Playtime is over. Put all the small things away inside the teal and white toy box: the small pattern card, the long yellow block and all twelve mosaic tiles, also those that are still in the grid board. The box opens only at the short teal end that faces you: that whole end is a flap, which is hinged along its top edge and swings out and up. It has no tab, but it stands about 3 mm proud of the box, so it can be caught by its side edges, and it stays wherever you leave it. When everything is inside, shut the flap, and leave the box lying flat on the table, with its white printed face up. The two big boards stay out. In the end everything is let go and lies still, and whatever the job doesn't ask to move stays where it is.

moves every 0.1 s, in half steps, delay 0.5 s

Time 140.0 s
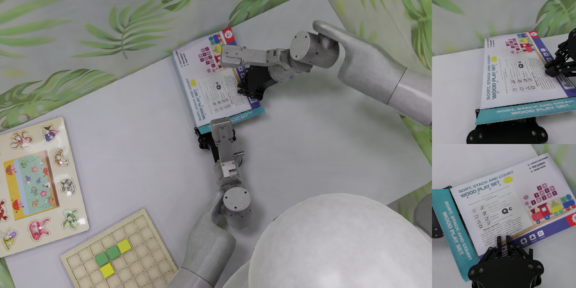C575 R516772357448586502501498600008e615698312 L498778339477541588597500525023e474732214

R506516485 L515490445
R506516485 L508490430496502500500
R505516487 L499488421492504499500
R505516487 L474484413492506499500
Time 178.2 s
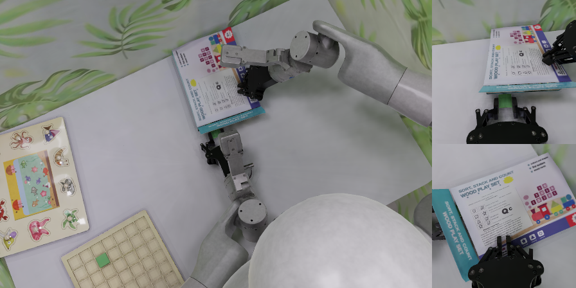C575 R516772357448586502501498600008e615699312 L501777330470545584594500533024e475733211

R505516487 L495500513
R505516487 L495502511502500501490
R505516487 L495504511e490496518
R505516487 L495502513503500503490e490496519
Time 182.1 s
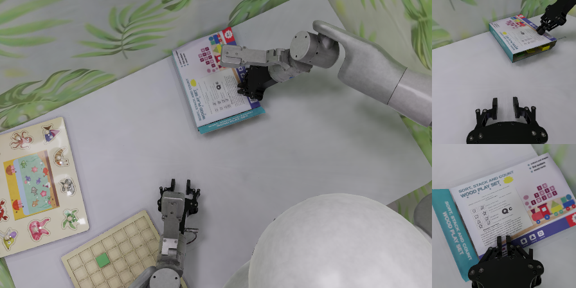C575 R516772357448586502501498600008e615699312 L479770297506545589600499493029e433702184

R505516487 L437510428498464499500
R505516487 L441512434498464499500
R505516487 L444512437500464500500
R505516487 L444514437500464500500
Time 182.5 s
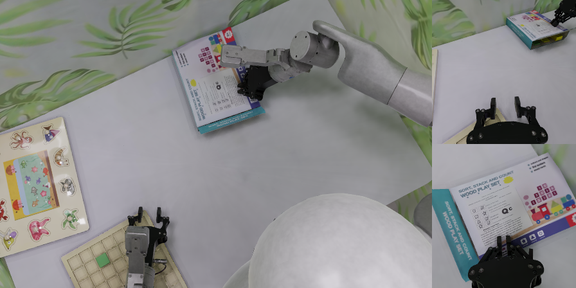C575 R516772357448586502501498600008e615699312 L462770280500545589600500500034e427687176

R505516487 L455514448498468499500
R505516487 L462516456498472499500
R505516487 L473516471501480498500
R505516487 L482518481501488498500
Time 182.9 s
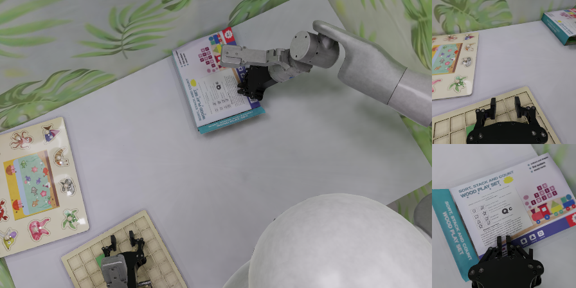C575 R516772357448586502501498600008e615699312 L447771266476545586596500527034e427682173

R505516487 L492514492
R505516487 L498512499
R505516487 L501510503
R505516487 L501508503e510512491
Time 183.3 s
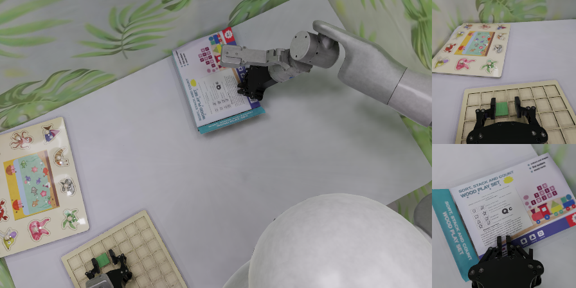C575 R516772357448586502501498600008e615699312 L437774256458546578588501547034e428683171

R505516487 L503504503e509508493
R505516487 L502504501
R505516487
R505516487
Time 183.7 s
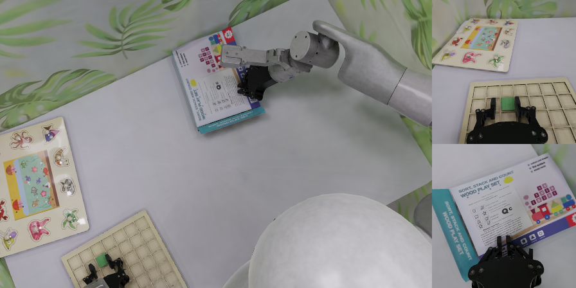C575 R516772357448586502501498600008e615699312 L436777254455546577586500551034e429685171

R505516487
R505516487
R505516487
R505516487
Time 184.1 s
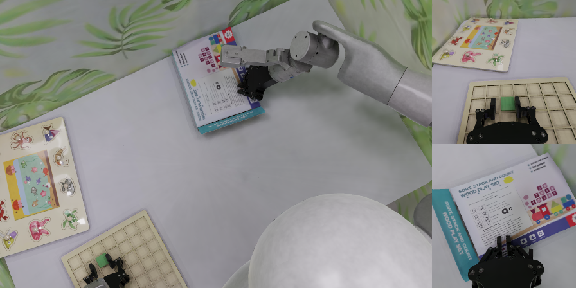C575 R516772357448586502501498600008e615699312 L436778254455545577586500551034e430686170

R505516487
R505516487
R505516487 L505498498
R505516487 L510498496
R505516487 L510498496500500500491
R505516487 L505500498500500500491
R505516487 L503502499500500500493
R505516487 L503504499
R505516487 L503504499
R505516487
R505516487 L501500498500500500489
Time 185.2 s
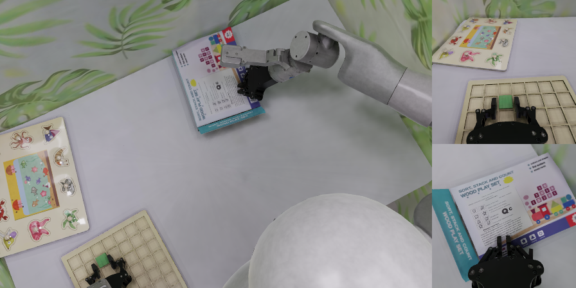C575 R516772357448586502501498600008e615699312 L437778254455545577586500550030e431687170

R505516487 L501500498500500500489
R505516487 L501500498500500500491
R505516487 L501500498500500500491
R505516487 L501500498500500500491
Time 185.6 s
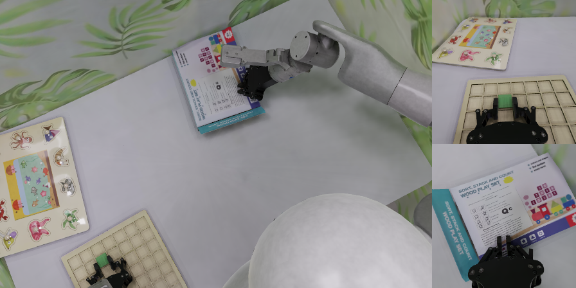C575 R516772357448586502501498600008e615699312 L437778254455545577586500550026e431687169

R505516487
R505516487
R505516487
R505516487
R505516487
R505516487
R505516487
R505516487
R505516487 L497496501
R505516487 L496492505
R505516487 L496484505
R505516487 L498478504
R505516487 L514470517500510500490
R505516487 L532464531500520500490
R505516487 L547468548502530501490
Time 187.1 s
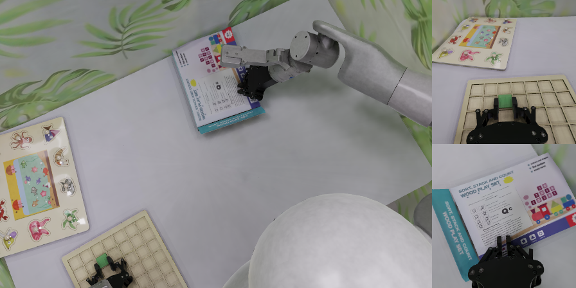C575 R516772357448586502501498600008e615699312 L437778253455545577586500550024e431687169

R505516487 L554476556502536501490
R505516487 L556482557500538500490
R505516487 L556484558500538500490
R505516487 L557486559503538499490
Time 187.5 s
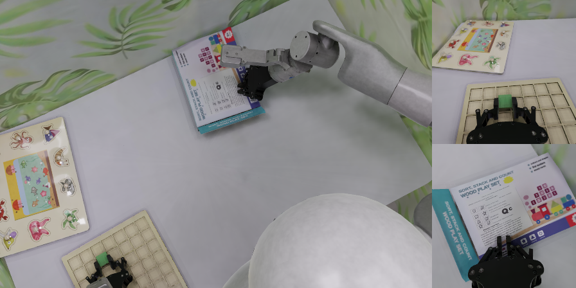C575 R516772357448586502501498600008e615699312 L439774255458546579589500547024e429684170

R505516487 L557488561503538499490
R505516487 L564490569502536501490
R505516487 L569490577502536501490
R505516487 L578490583502530501490
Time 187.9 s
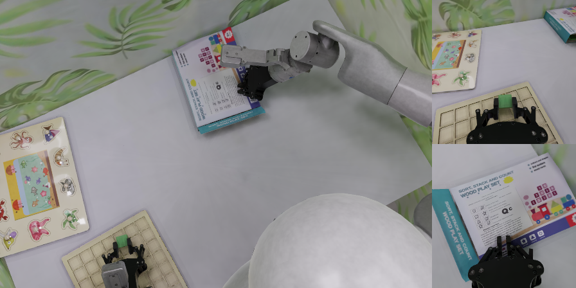C575 R516772357448586502501498600008e615699312 L451770265480546586597500522024e427681172

R505516487 L577492585502520501490
R505516487 L583494585503510499490
R505516487 L582498587
R505516487 L583502585503492499490e568610535
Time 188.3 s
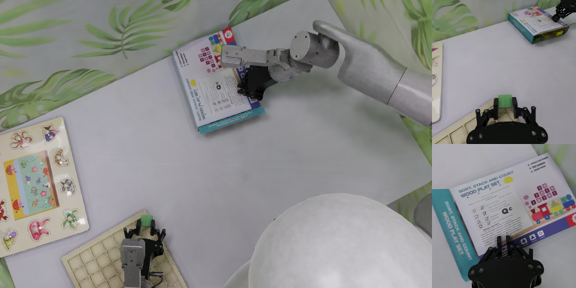C575 R516772357448586502501498600008e615699312 L464769277505547588600500495024e427684174

R505516487 L582504583503482499490e587612541
R505516487 L583508581502474496490
R505516487 L585512582501472498490
R505516487 L580512588501472498490
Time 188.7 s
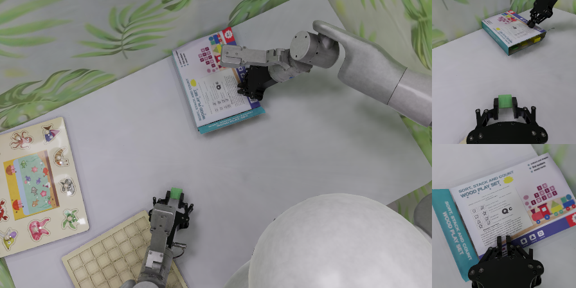C575 R516772357448586502501498600008e615699312 L480769293515547587598500482024e432698180

R505516487 L575514589502474496490
R505516487 L553514584503480499490
R505516487 L540514576503484499490
R505516487 L517510557503490499490e552512546
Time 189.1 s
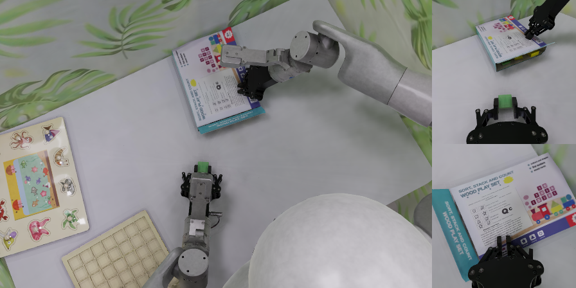C575 R516772357448586502501498600008e615699312 L496772309502547588600501497024e449719189

R505516487 L505506544
R505516487 L497504523
R505516487 L498498510
R505516487 L498498504
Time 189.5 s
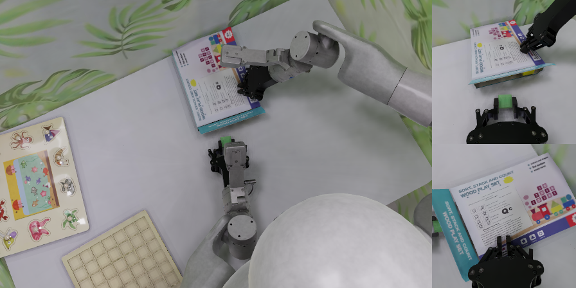C575 R516772357448586502501498600008e615699312 L508775325488546588599500514024e469731204

R505516487 L498498504
R505516487
R505516487
R505516487
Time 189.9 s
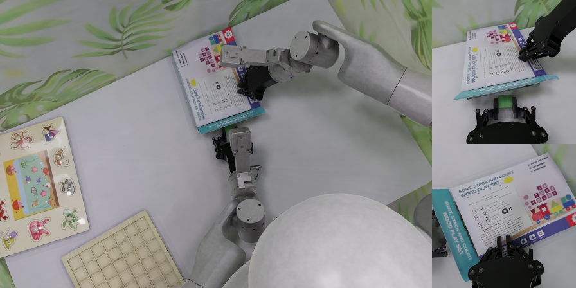C575 R516772357448586502501498600008e615699312 L510777332485546588599500517024e476733210

R505516487
R505516487 L499500506
R505516487 L499500513
R505516487 L498500514
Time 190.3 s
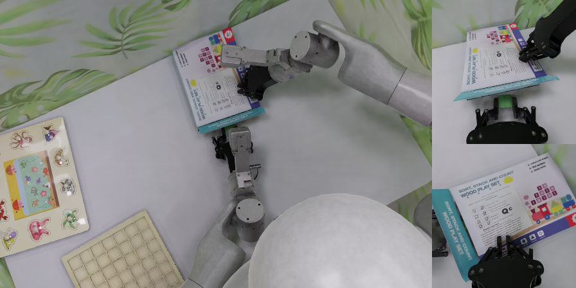C575 R516772357448586502501498600008e615699312 L510777332485545588599500517024e475733210

R505516487 L498500510
R505516487 L498500510
R505516487 L497500512502500501490
R505516487 L498500514
R505516487 L499500513
R505516487 L498500514504500502490e490498518
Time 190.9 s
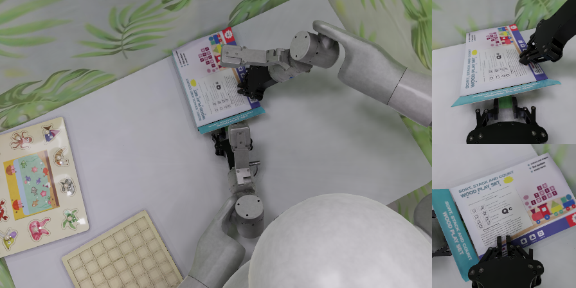C575 R516772357448586502501498600008e615699312 L510777334485545588599500517024e476733212

R505516487 L496502514506500502490e490496519
R505516487 L496502516507500503490
R505516487 L496502509
R505516487 L501502509504502502490
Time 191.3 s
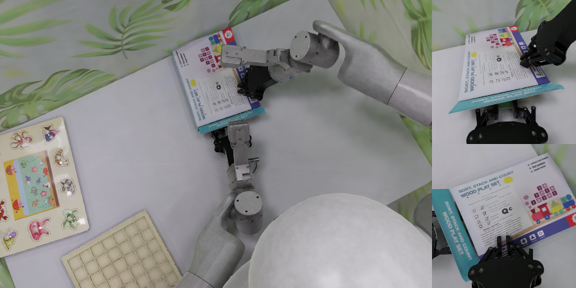C575 R516772357448586502501498600008e615699312 L509777337485545588599500517024e476733213

R505516487 L499502513506502502490
R505516487 L499502513
R505516487 L500500511504500502490
R505516487 L501502509
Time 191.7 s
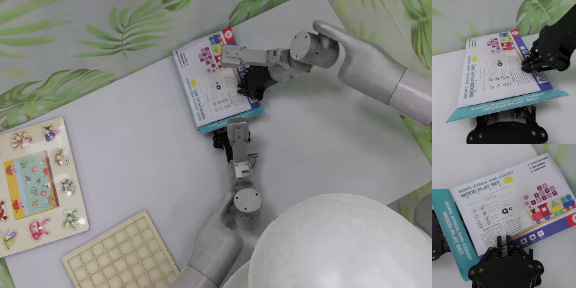C575 R516772357448586502501498600008e615699312 L508777340484541590599500517024e475732216

R505516487 L501502503
R505516487 Le491498507
R505516487 Le491498507
R505516487
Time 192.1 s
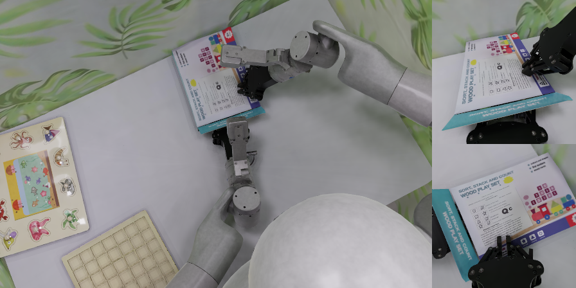C575 R516772357448586502501498600008e615699312 L508777342485538591599500517024e475732218

R505516487
R505516487
R505516487
R505516487
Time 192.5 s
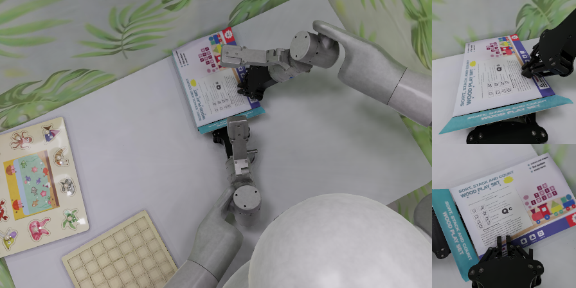C575 R516772357448586502501498600008e615699312 L508777343485537591599500517024e475732219

R505516487 L499500497500500500514
R505516487 L500500496
R505516487 L502496490
R505516487 L505492483501500498493
R505516487 L509492465500500500491
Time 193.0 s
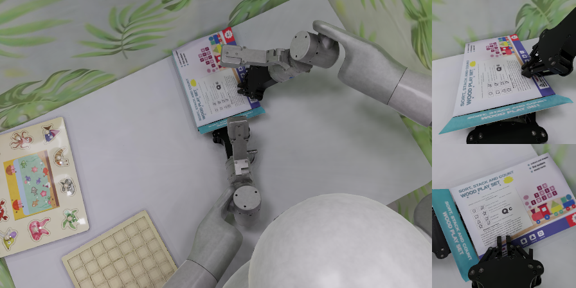C575 R516772357448586502501498600008e615699312 L508777343485537591599500516024e475732219

R505516487 L510490452500500500493
R505516487 L509494463
R505516487 L508494471
R505516487 L507492473498500499500
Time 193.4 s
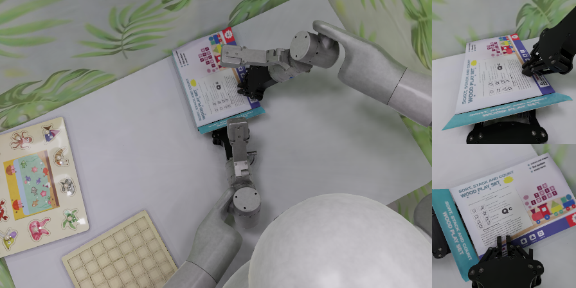C575 R516772357448586502501498600008e615699312 L508777341484537591599500517035e474732218

R505516487 L508494471496502500500
R505516487 L506494476496500498500
R505516487 L503496482496500498500
R505516487 L504496484
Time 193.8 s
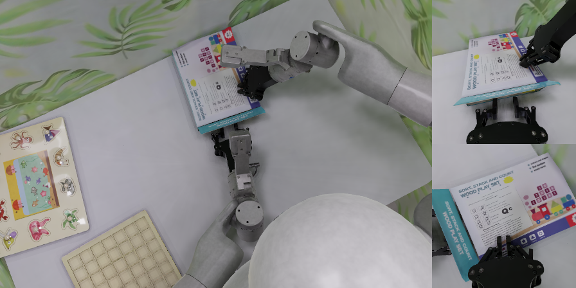C575 R516772357448586502501498600008e615699312 L509776334484538591599500517028e472732213

R505516487 L504496484
R505516487 L504496484498500499500
R505516487 L504496484
R505516487 L504496491
